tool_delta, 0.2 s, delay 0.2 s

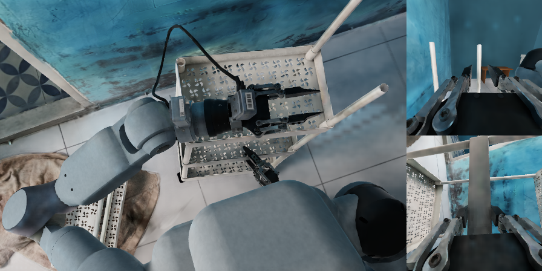R 115 1144 140, -62 17 77, -2 -98 20, 45. L 192 711 173, 98 -17 11, 10 -6 -99, 37. Camera 1458, 0 99 16, 100 0 0

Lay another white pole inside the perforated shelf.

R500500500500500500455 L498500521499501501501
